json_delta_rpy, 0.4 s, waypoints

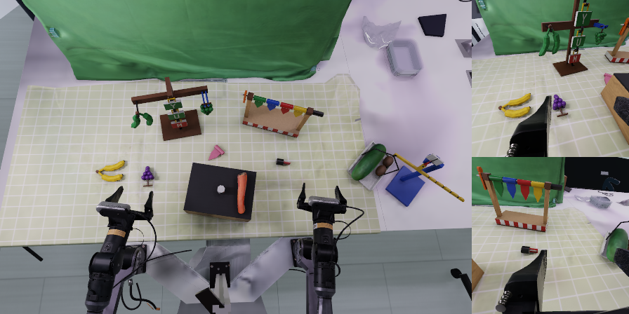R 191 -335 152, 92 -19 -35, -16 -98 12, 99. L 189 258 162, 90 -17 -39, -19 -98 0, 89. Camera 22 1 1045, 30 -7 -95, -4 -100 6

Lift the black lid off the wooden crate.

{"right": {"position": {"x": 20.4, "y": -51.8, "z": 19.8}, "rotation": {"roll": 4.9, "pitch": 3.3, "yaw": -13.8}}, "left": {"position": {"x": 18.3, "y": -63.8, "z": 26.3}, "rotation": {"roll": 1.0, "pitch": 10.8, "yaw": -14.7}, "grip": 0.80}}
